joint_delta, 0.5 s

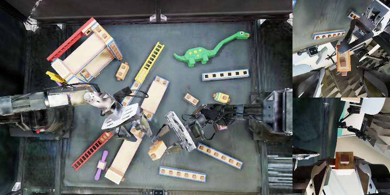R joints -5 23 43 -37 -83 6, -102 0 172, -55 81 21, -84 -53 -14, 42. L joints 12 -9 33 -64 46 -49, -64 57 217, -54 -63 -56, 33 -77 55, 54. Camera -6 5 862, 10 6 -99, 0 -100 -6

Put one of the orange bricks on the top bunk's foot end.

R500497500501501501458 L487514497473477497501
